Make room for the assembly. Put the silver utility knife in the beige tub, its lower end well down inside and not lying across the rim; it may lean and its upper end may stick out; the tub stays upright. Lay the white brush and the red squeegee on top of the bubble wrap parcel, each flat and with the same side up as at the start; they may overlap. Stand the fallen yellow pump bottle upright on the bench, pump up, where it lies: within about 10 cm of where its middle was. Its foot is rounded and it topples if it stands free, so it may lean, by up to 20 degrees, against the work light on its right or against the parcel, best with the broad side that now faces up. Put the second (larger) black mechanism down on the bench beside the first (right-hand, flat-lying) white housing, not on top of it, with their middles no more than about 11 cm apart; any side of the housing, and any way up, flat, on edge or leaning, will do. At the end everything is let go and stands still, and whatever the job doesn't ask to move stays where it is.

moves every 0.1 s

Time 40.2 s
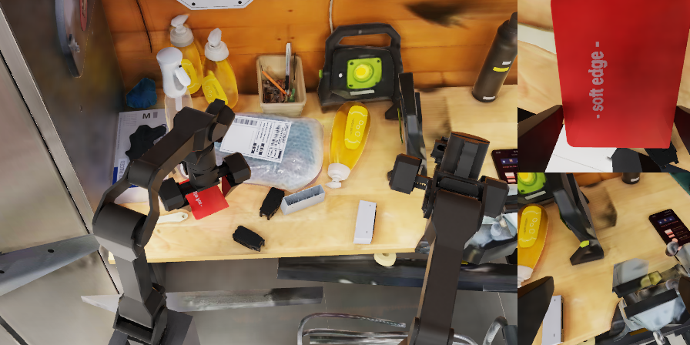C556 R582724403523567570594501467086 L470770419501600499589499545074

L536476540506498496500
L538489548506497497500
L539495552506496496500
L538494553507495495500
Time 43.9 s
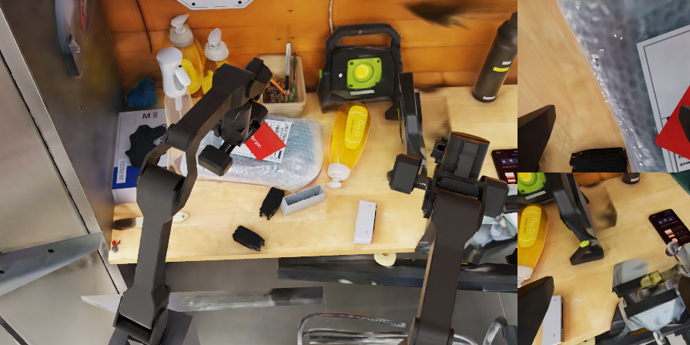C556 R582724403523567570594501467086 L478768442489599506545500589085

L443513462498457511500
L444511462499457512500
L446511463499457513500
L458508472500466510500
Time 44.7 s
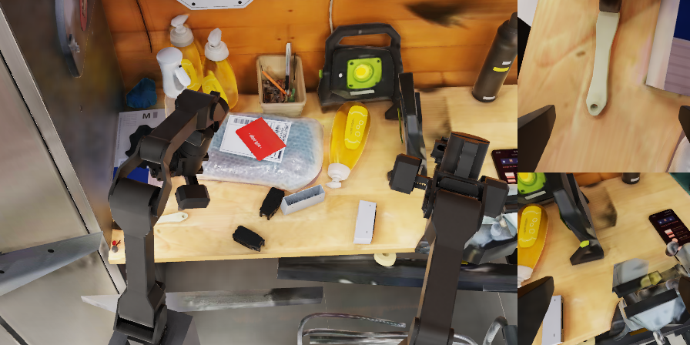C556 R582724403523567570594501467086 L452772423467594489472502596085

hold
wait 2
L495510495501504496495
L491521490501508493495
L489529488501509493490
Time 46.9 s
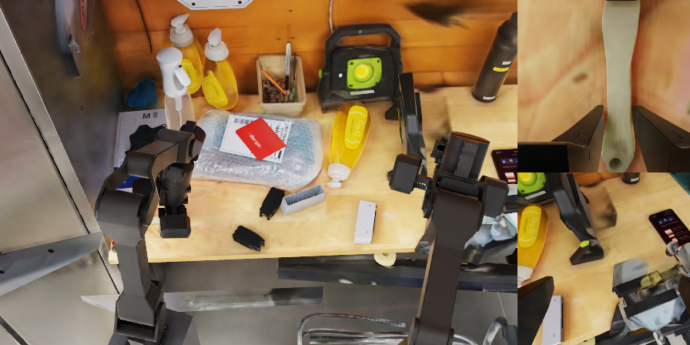C556 R582724403523567570594501467086 L446790417477597494485502599018

L500500500500500500495
L500500500500500500495
L500500500500500500495
L508489496500500500505
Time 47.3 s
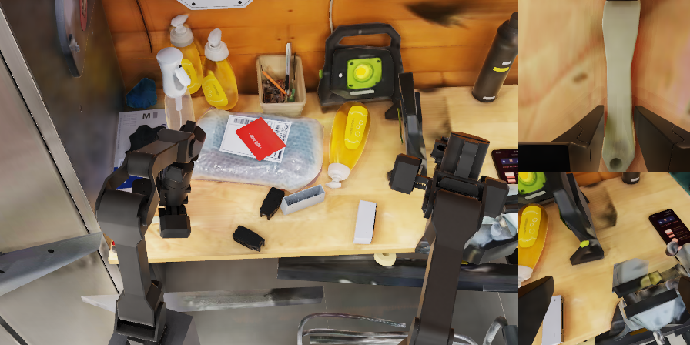C556 R582724403523567570594501467086 L446789417477597495485502599018

L516477493
L527461489
L533452486
L543453496499512499500
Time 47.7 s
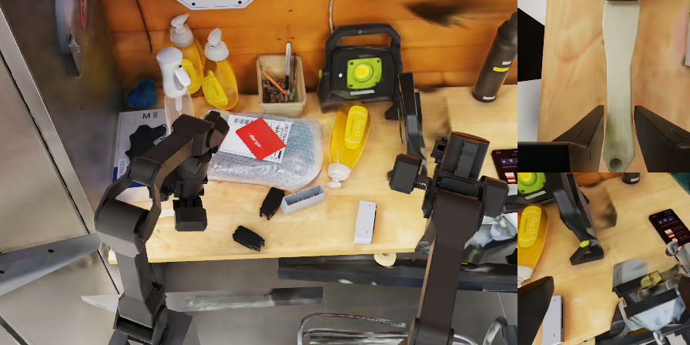C556 R582724403523567570594501467086 L457774414476597495487502599018

L549460506499523498500
L552476521500536497500
L550489530500543498500
L545496543500546499500
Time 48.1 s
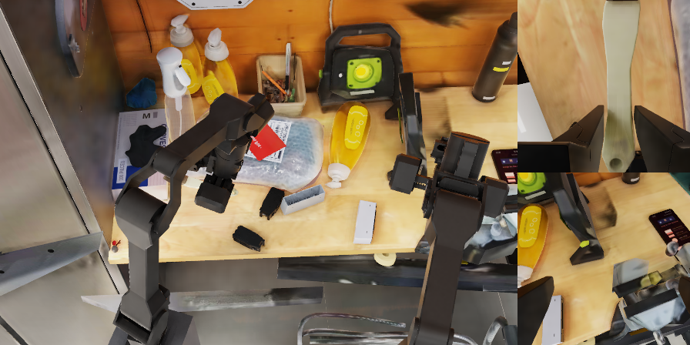C556 R582724403523567570594501467086 L477766423480598505537503593018

L541496551501546499500
L522496557502538500500
L506496558502530501500
L495503551502521502500
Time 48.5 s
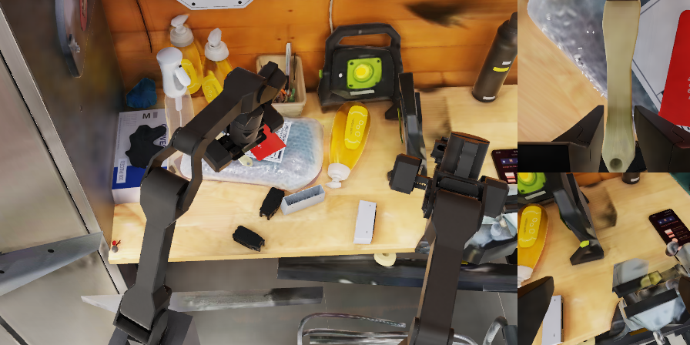C556 R582724403523567570594501467086 L484765446487598515577501564018

L493508543502516502500
L496517524501509502500
L499522511501504501500
L500520502
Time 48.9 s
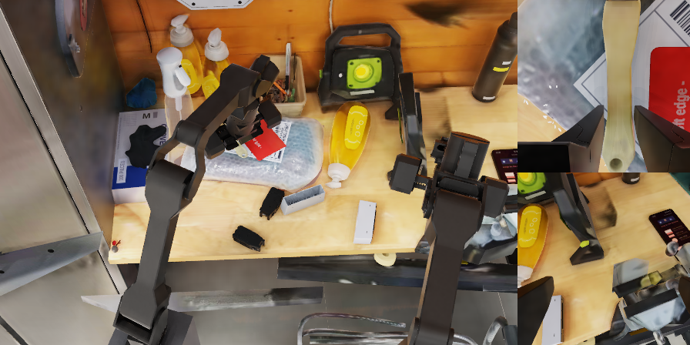C556 R582724403523567570594501467086 L483773455487598517584501555018

L500515501
L500506500
hold
L500500500500500500514
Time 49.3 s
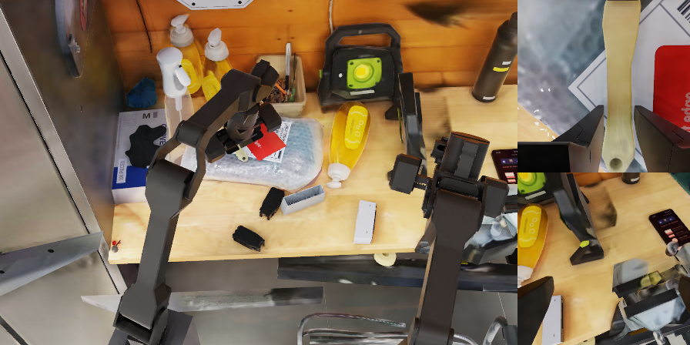C556 R582724403523567570594501467086 L483775455487598517584501555020

L500501500500500500511
L500500500500500500506
hold
hold
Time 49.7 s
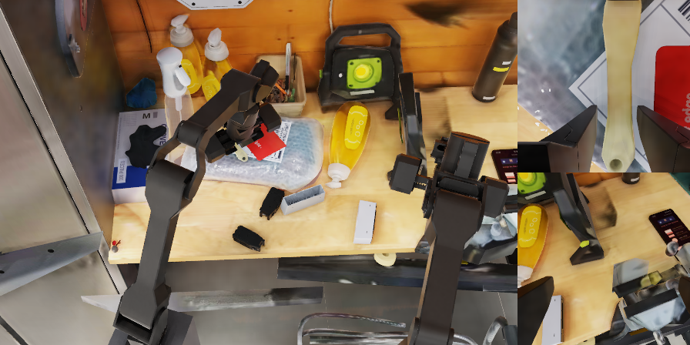C556 R582724403523567570594501467086 L482775455487598517584501555027

hold
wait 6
L501489497
L503477494
L512475480496514500515
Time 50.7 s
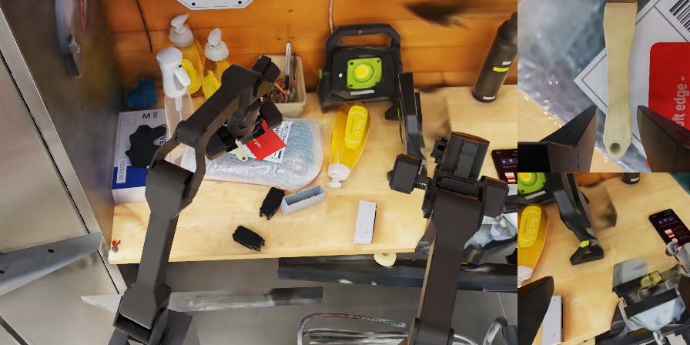C556 R582724403523567570594501467086 L483770453487598517585502553032

L520480466493528500515
L525496457490540500524
L525507455489543500516
L525512456488544500527
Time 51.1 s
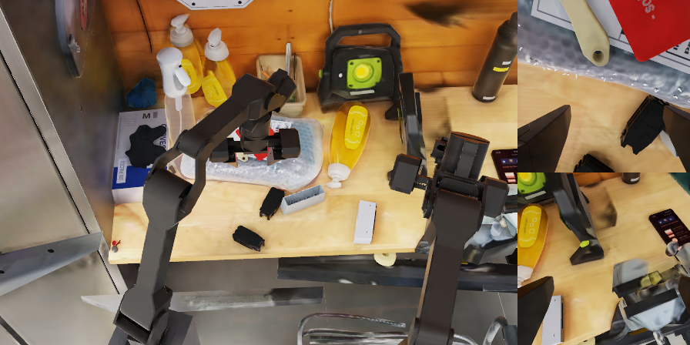C556 R582724403523567570594501467086 L493768437496600507600504502066

L525511457489544499515
L520508466492534498517
L513507475494525499505
L506503488497512500505
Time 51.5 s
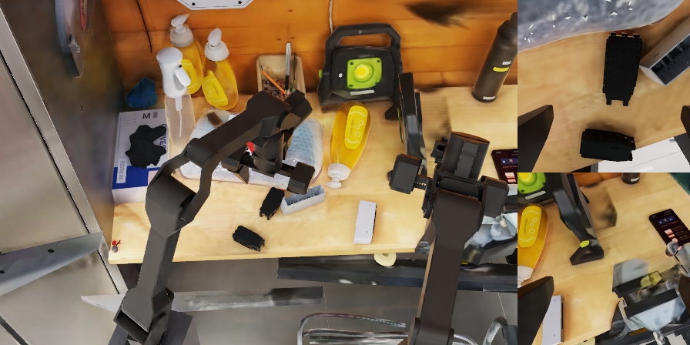C556 R582724403523567570594501467086 L500771426499600497591500460087

L502500496499504500500
hold
hold
hold
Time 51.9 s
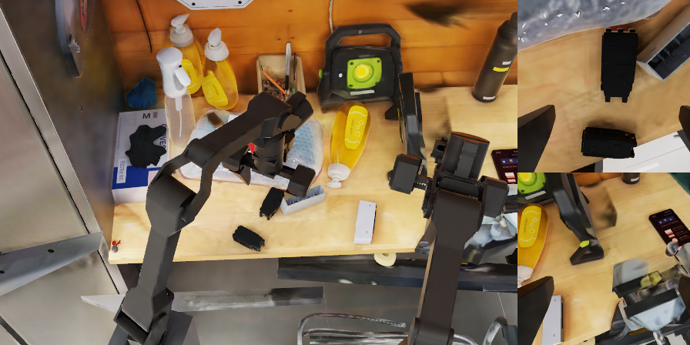C556 R582724403523567570594501467086 L500771425499600496591499458085

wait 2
L501512499501500500494
L501524498501501500494
L502532498500502500488
L501533499500502500488
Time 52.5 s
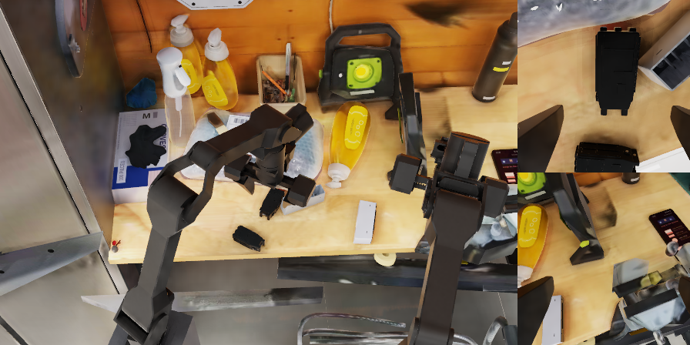C556 R582724403523567570594501467086 L501780424499600497590499457067

L501529499500501500488
L500524500500500500492
L500516500500500500488
L500511500
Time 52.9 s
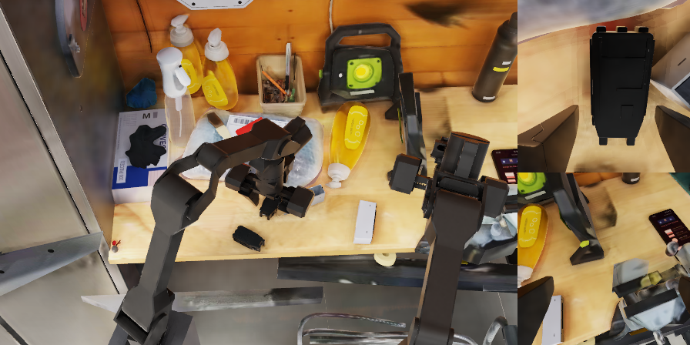C556 R582724403523567570594501467086 L501789424499600497590499456052

L500505500
hold
L500501500500500500488
L500501500500500500494
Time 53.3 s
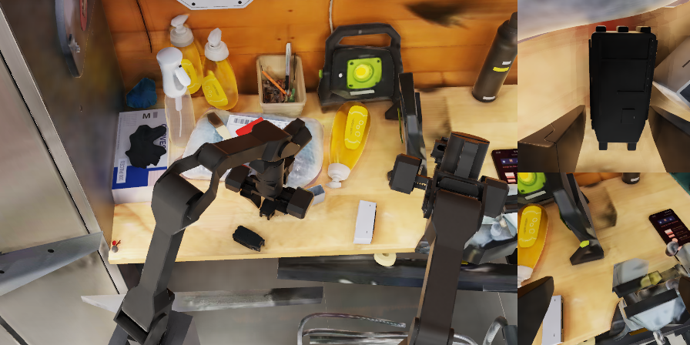C556 R582724403523567570594501467086 L501790424499600497590499456040

L499501500500500500488
L500500500500500500488
L500500500500500500494
L501500500500500499488
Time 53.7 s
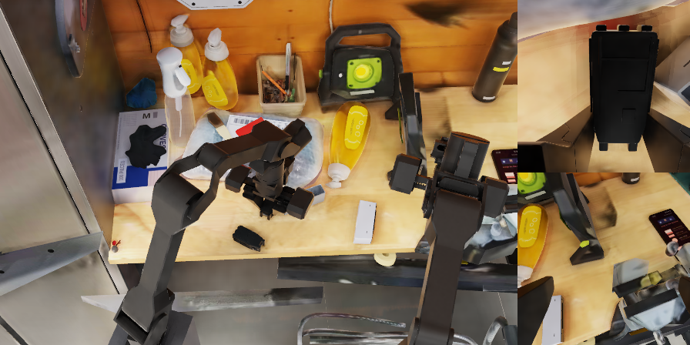C556 R582724403523567570594501467086 L501790424499600497590499456029

L500500500500500500488
L500500500500500500488
L500500501500500500488
L500500500500500500494
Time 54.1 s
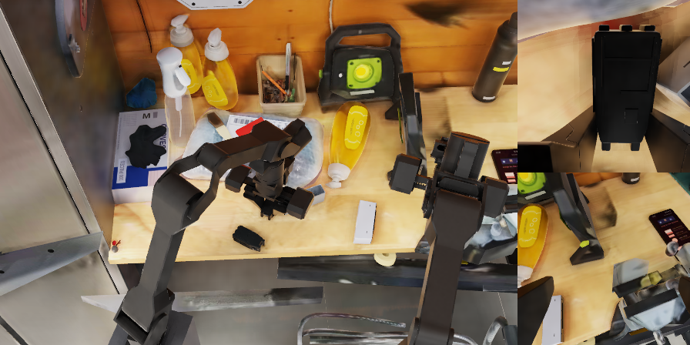C556 R582724403523567570594501467086 L501790424499600497590499456026

L500500500500500500494
L500500500500500500494
L500500500500500500504
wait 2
L492489499
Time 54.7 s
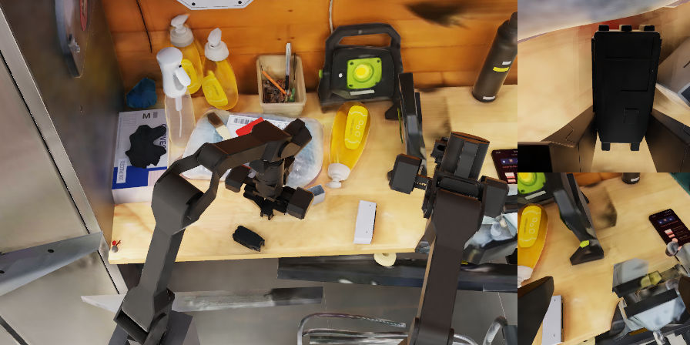C556 R582724403523567570594501467086 L500789424499600497590499456026

L485479499
L488466491500501500500
L495460482500503500500
L522472473500504500500
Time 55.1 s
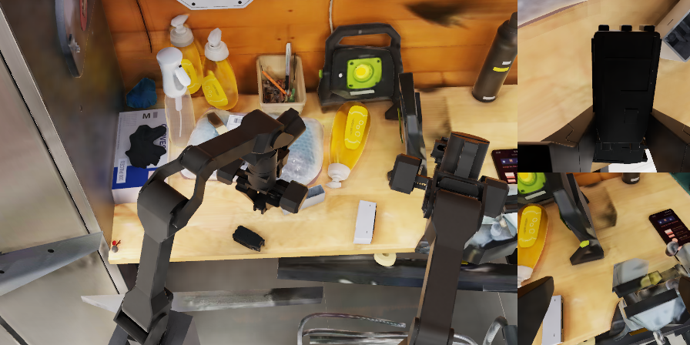C556 R582724403523567570594501467086 L498776420499600497589499453026

L543489468500505500500
L558498474500503499500
L560499483
L557500499500497499500
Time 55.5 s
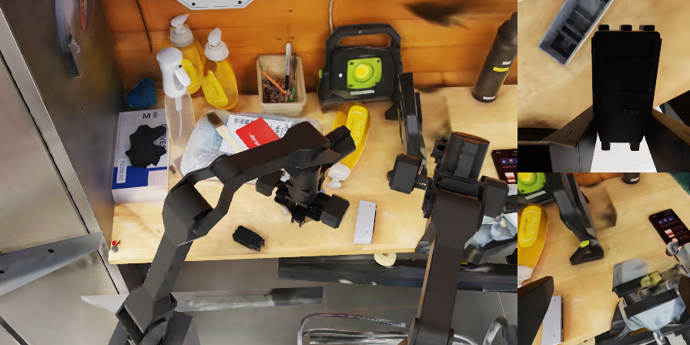C556 R582724403523567570594501467086 L520775411499600497587499451026

L553502508500495500500
L536514511500495500500
L523525506500496500500
L511529502
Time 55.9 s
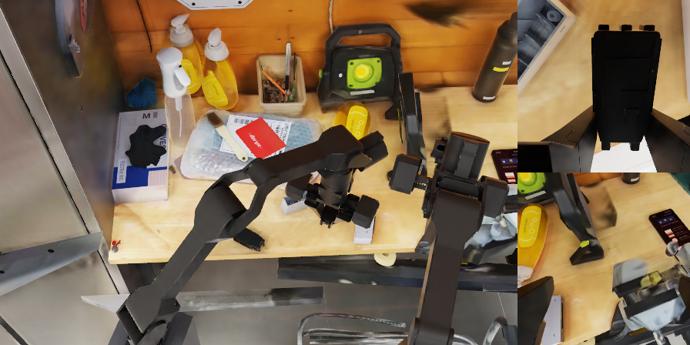C556 R582724403523567570594501467086 L533783414499600497590500456026

L504525501
L500518500
L500513500
L500505500
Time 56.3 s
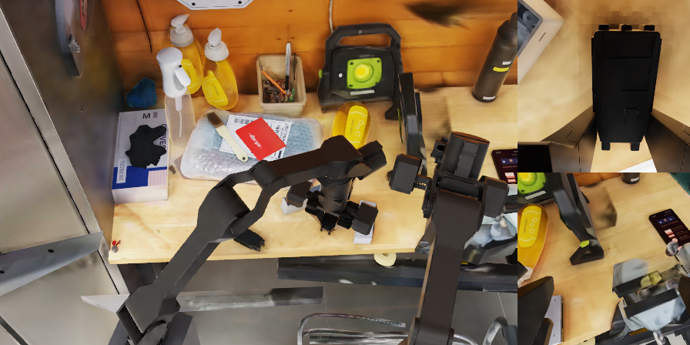C556 R582724403523567570594501467086 L533789414499600497590500456026

L500502500
L500500500500500500519
L500500500500500500519
L500500500500500500512
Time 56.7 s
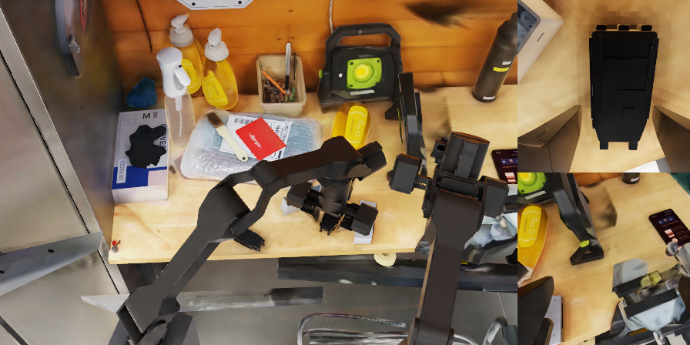C556 R582724403523567570594501467086 L533790414499600497590500456045

hold
hold
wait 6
L500485501
L500470501500501500500
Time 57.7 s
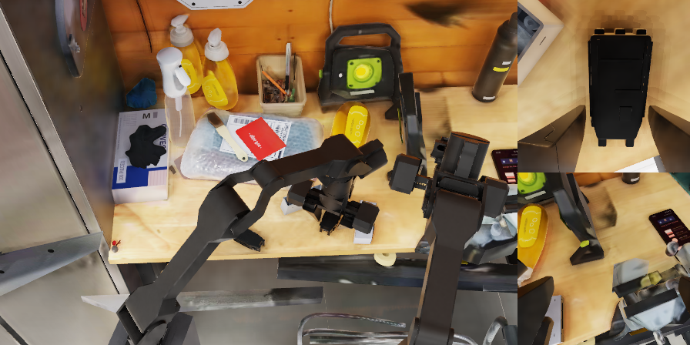C556 R582724403523567570594501467086 L534786414499600497590500456043

L503462522506495494517
L506461544511490488517
L508468560514486485525
L508474563514485484516
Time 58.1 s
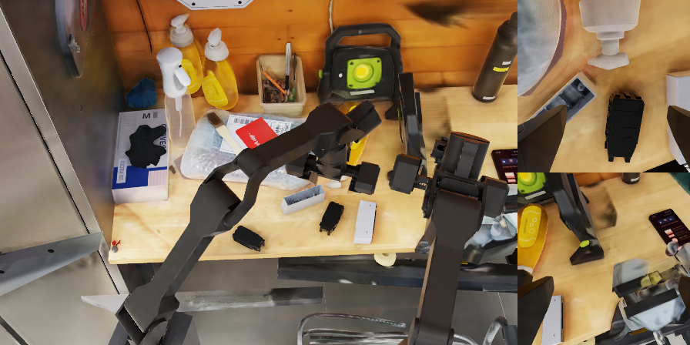C556 R582724403523567570594501467086 L536773432513598512594491468075

L507483549511488488517
L505488535508492492505
L503494516505497496505
L501498505
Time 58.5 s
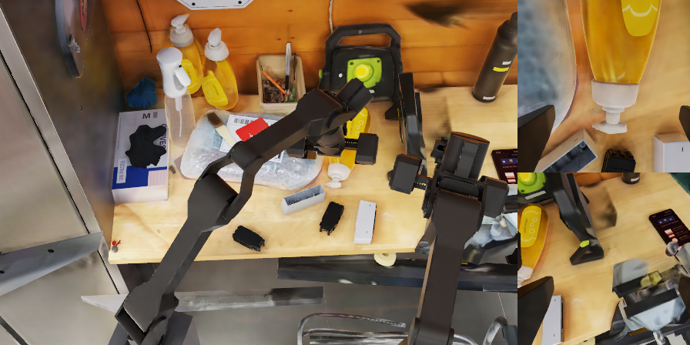C556 R582724403523567570594501467086 L538769444521595524596484476085

hold
hold
hold
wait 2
L502511503499501500495
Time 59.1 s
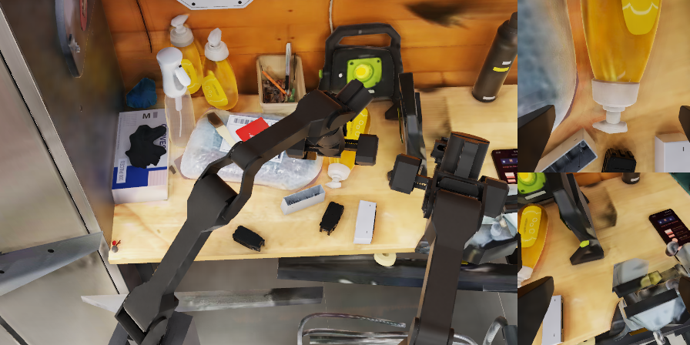C556 R582724403523567570594501467086 L538770444521595524596484476084

L506521505499503500495
L508530507499504500492
L509532507500504500492
L507527506500502500492
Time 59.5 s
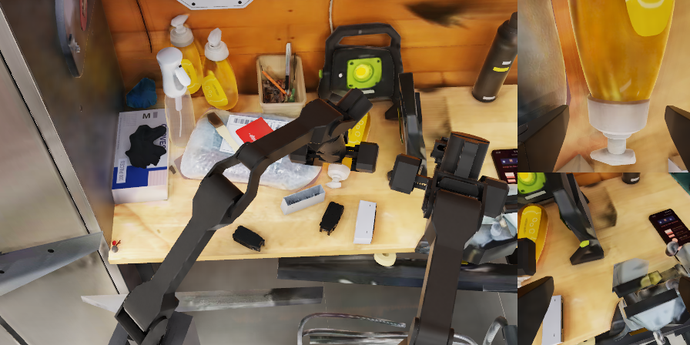C556 R582724403523567570594501467086 L540781447522595523595484473068

L506523505
L504515504
L503510503
L501505502
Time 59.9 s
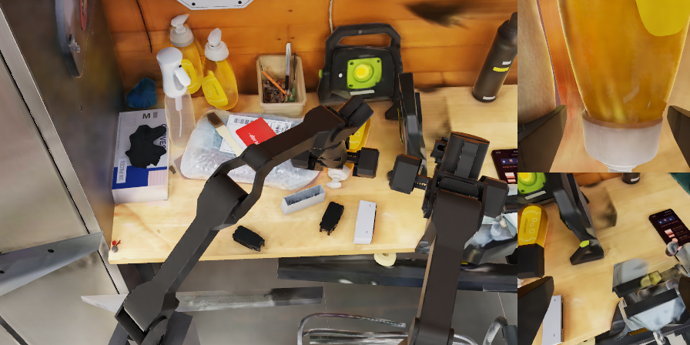C556 R582724403523567570594501467086 L542786448522595522595484472069

L501502500
L501500500500500500495
L500501500500500500495
L500500500500500500492
